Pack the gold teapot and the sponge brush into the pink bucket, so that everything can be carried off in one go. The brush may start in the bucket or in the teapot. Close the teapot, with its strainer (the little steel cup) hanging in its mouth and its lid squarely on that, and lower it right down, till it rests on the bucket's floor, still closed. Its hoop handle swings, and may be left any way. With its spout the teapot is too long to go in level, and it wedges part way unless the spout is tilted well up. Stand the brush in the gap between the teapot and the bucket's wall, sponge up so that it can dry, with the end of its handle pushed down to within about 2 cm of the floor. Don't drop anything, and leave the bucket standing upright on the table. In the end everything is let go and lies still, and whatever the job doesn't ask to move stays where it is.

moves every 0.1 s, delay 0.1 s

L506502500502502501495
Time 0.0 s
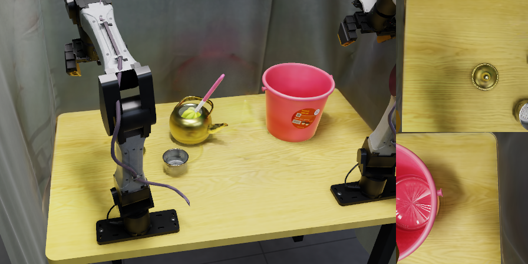C537 R613637532492587549598499518094 L439640495491589546598499521094

L512505501504504502495
L525507501509509504492
L535506500513512506492
L527502497510509505492
L527504497510508505492
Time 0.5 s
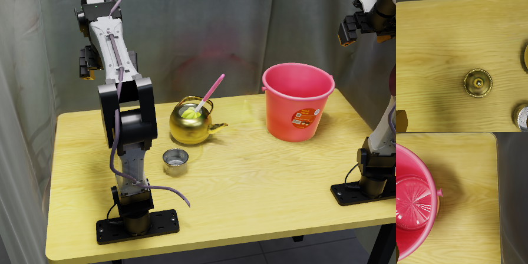C537 R613637532492587549598499518094 L447644496494584553599501510082

L531508501512510506492
L527508499509508505492
L527506498510508505492
L529508501513509506492
L525507499510508505493
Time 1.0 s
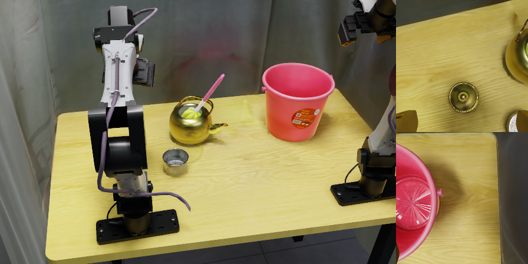C537 R613637532492587549598499518094 L459649498497576565600508495067

L525508497510507505492
L528508501513509506492
L523507499510507505493
L523507499510507505492
L528508502513508506492
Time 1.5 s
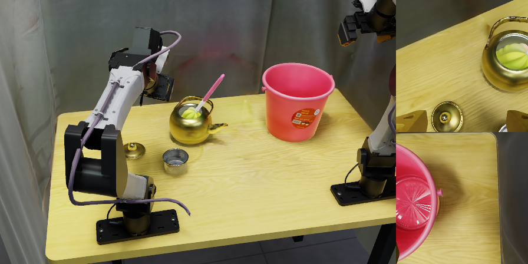C537 R613637532492587549598499518094 L472654498504566575597516480053

L522507500510507505494
L522509499510506506500
L526507502513508506500
L522506500511507505500
L521509500511508507500
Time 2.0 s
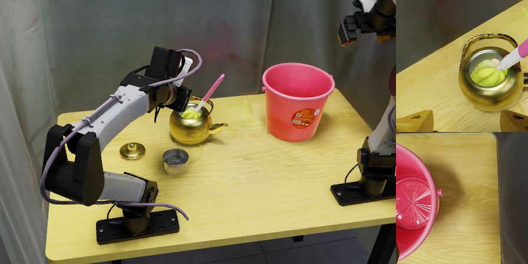C537 R613637532492587549598499518094 L486659499513554583592525469046

L524507502513509508500
L521507501510508508500
L518508502509507508500
L516506504509507508500
L516507503508507508500
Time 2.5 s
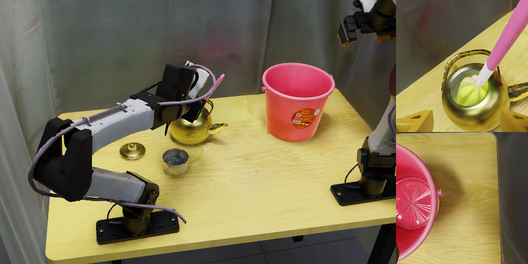C537 R613637532492587549598499518094 L495663500520542588586535463046

L514507502506507507500
L511504502505506506500
L509503502505505505500
L510502502505505505500
L510503502504505504500
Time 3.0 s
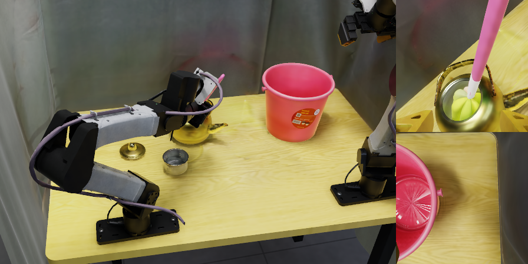C537 R613637532492587549598499518094 L500666502524537590582542460046

L509503502504505504500
L510502502504505504500
L509501501503505504500
L507500499502504503500
L505499499502504502500
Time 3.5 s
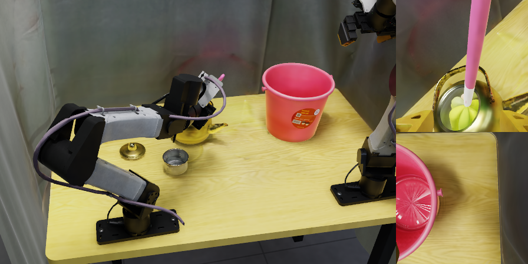C537 R613637532492587549598499518094 L502667504526535590579547460046

L505498499502503501500
L504498499501503500500
L504498499
L504498498
L503498499
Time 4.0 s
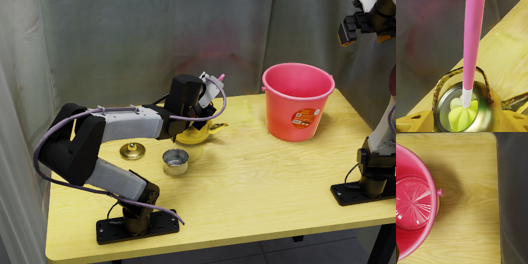C537 R613637532492587549598499518094 L503667503527534590577548459046

L502498499
hold
hold
hold
L501501505
L503502511
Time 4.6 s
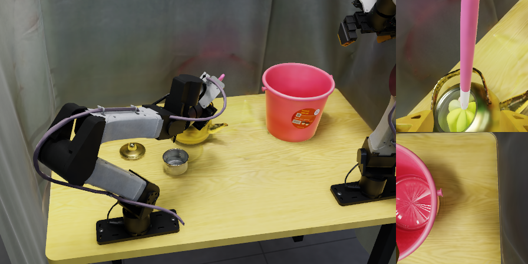C537 R613637532492587549598499518094 L504667503528534590577548458046

L505509521
L507513528
L506511530
L507506529
L507497526
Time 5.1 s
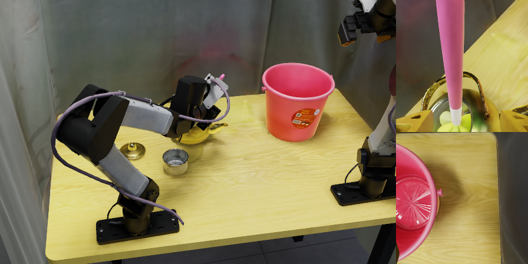C537 R613637532492587549598499518094 L506674511529536589576548456046

L507491525503499499500
L505490520503499499500
L503489517503499499500
L501488513502499498500
L500487512502499498500
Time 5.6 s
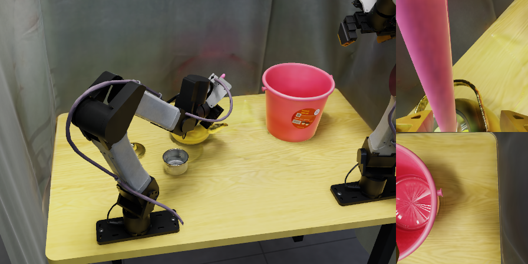C537 R613637532492587549598499518094 L509676516529536589575548456046

L500486511502499498460
L500487510502498498460
L500488510502498499478
L500489509502498498492
L500490507502498498495
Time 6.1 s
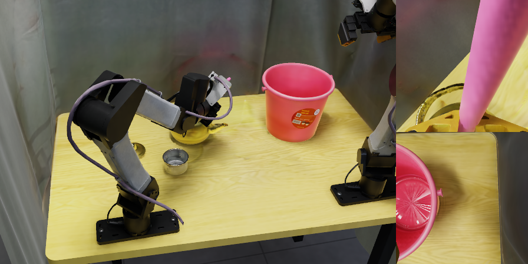C537 R613637532492587549598499518094 L509674517529535589576549457004

L501496503
L501497502
L501497502
L499496504498499498499
L498496506497499497499
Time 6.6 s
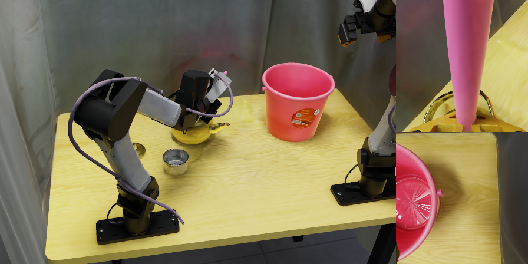C537 R613637532492587549598499518094 L509673519528534590576549458002

L495494511493498495499
L493494515489497493499
L490492521486496489499
L489491525484495487499
L487487519488498482499
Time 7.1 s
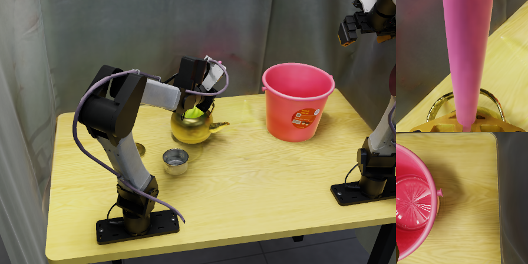C537 R613637532492587549598499518094 L505671525527545585581536455002

L486483510494501478499
L487477501497503478499
L491469496499504479499
L494459495501504482499
L496455495502504485499
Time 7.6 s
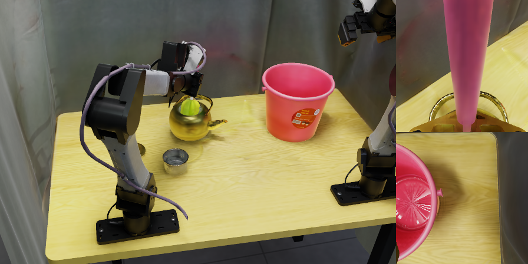C537 R613637532492587549598499518094 L498665530536546581589510455002

L498455495502504490499
L499457495502503493499
L500457495502503495499
L500457496503502497499
L499461496503501498499
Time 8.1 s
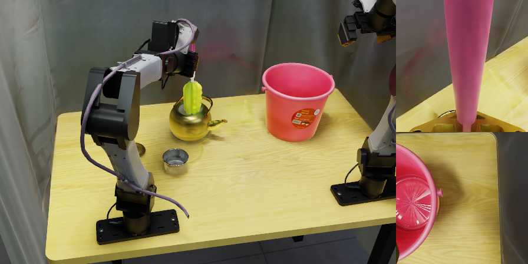C537 R613637532492587549598499518094 L497650530543542580588500453002

L499465496503501499499
L498477495
L498486496
L498494495
L498496495
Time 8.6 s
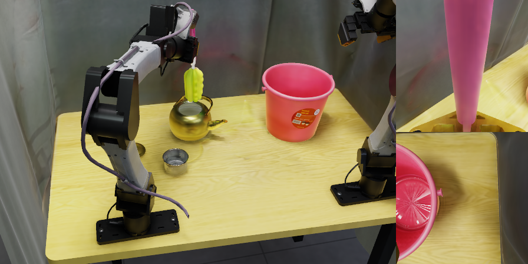C537 R613637532492587549598499518094 L498640530544540580588499452002

L498495496
L498495496
L498495496
L499496497
L500499498
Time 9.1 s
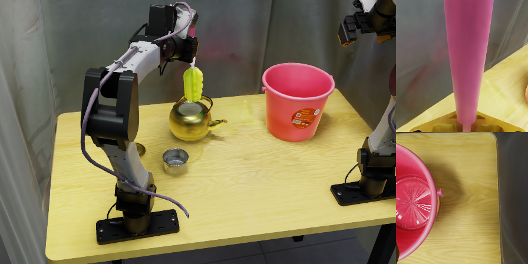C537 R613637532492587549598499518094 L497639529544539581588499452002

L500502500
L500502500
L500502500
L500502500
hold
L500502500
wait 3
L493503500496496497499
L486503501493493493499
L477502502489489489499
L473499502488486485499
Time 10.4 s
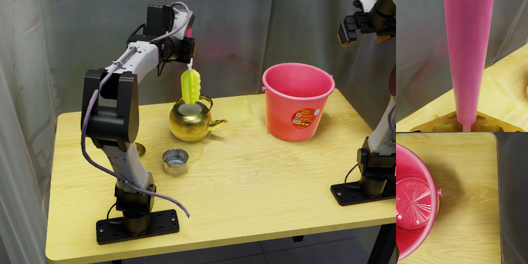C537 R613637532492587549598499518094 L494641529542543580590495456002

L473497503487485482499
L474497503487484481499
L474500504486484481499
L475504505486484481499
L474510506485484481499
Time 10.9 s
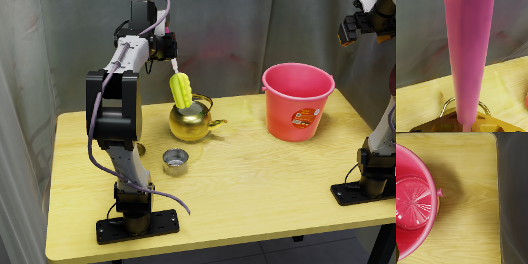C537 R613637532492587549598499518094 L481642528533550580594472479002

L475514506484484481499
L475515506484484481499
L475514506485484481499
L475515505485483482499
L475517504485483482499
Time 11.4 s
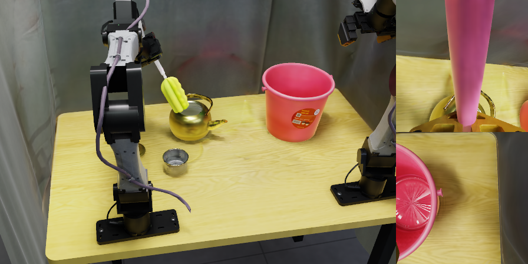C537 R613637532492587549598499518094 L469648528527560575587451507002

L475518504485483482499
L475519504485483482499
R493502500500500500489 L476519503485483483499
R486505500500499499489 L476520503485482483499
R473509500500499499484 L478518503486483484499
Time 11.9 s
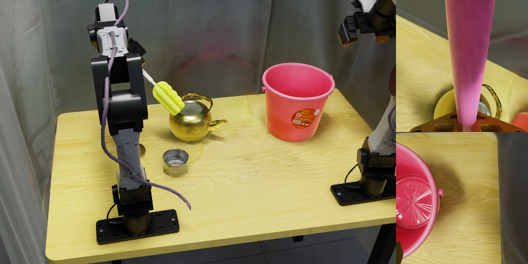C537 R612638532491587548598499519086 L458656528524570567571440537002

R466510501501499499489 L480518503487484485499
R469508500501501499494 L484515503490487488499
R470507499501503499488 L485514503491488489499
R469508500502504499489 L486514502491488489499
R465510501502503499495 L485515502490488489499
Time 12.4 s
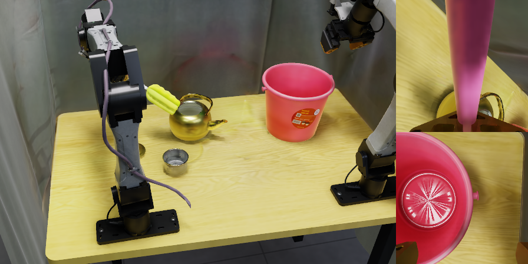C537 R597643531490588546596497527064 L450662527523577560553438558002

R476508502501504499500 L489513502492490491499
R475510503500504499489 L489513503492490491499
R471511504501504498489 L488514502491490491499
R463514503501502498494 L486516501490488490499
R474511503501503499500 L489514502492490492499
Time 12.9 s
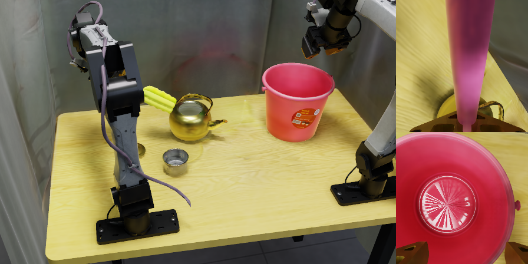C537 R583647531490589545595495530051 L444666526523581554539441571002

R475510503501504499489 L490515501492490492499
R471510504501503499489 L488515501492489491499
R462512504501502499495 L486519500490488490499
R472508505 L489516501492490492499
R471503505503502500489 L490516501492490492499
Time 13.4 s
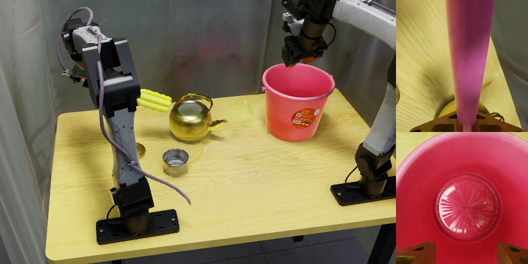C537 R569654530493590542594493532040 L439671525524584549524446581002

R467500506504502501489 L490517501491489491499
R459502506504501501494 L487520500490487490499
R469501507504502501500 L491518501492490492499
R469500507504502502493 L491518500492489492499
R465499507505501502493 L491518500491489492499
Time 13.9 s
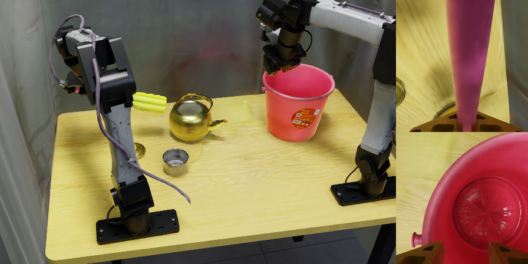C537 R557660530495591541593490534027 L435677524525586544510453588002

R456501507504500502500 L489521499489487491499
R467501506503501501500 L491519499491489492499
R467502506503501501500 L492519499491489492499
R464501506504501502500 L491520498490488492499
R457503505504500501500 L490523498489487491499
